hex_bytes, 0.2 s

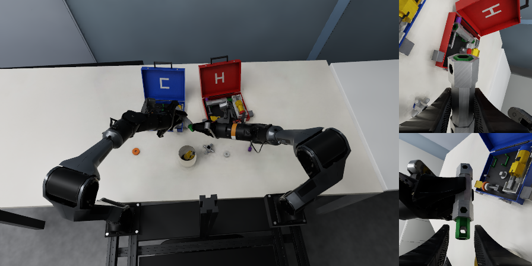R -3 754 422, -90 33 27, 40 86 30, 29. L -64 763 472, 68 53 50, 42 -85 32, 24. Camera 922, 0 88 47, 100 0 0

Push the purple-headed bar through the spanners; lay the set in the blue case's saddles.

7D38466D674385C67CB6D800800800800800800E5D
